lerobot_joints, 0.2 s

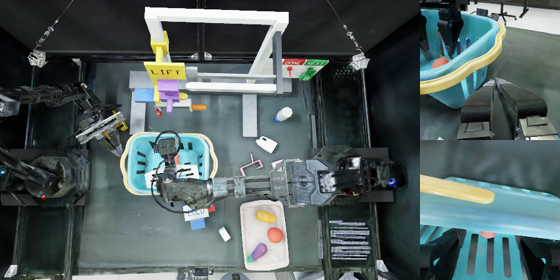R joints 3 43 -32 -16 77 89, 17 85 77, 26 5 -96, -15 99 1, 59. L joints 67 18 47 -51 91 160, 81 260 99, -84 -49 -22, -51 86 0, 0. Camera 1 -1 899, 14 -3 -99, 0 -100 3
{"right_j1.pos": 2.7, "right_j2.pos": 43.3, "right_j3.pos": -32.4, "right_j4.pos": -15.7, "right_j5.pos": 76.7, "right_j6.pos": 88.7, "right_grip.pos": 98, "left_j1.pos": 67.4, "left_j2.pos": 18.5, "left_j3.pos": 47.1, "left_j4.pos": -51.2, "left_j5.pos": 90.8, "left_j6.pos": 160.3, "left_grip.pos": 0}

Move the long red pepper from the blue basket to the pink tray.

{"right_j1.pos": 2.4, "right_j2.pos": 44.5, "right_j3.pos": -31.0, "right_j4.pos": -15.9, "right_j5.pos": 74.1, "right_j6.pos": 89.0, "right_grip.pos": 99, "left_j1.pos": 67.4, "left_j2.pos": 18.5, "left_j3.pos": 47.0, "left_j4.pos": -51.2, "left_j5.pos": 90.8, "left_j6.pos": 160.3, "left_grip.pos": 0}
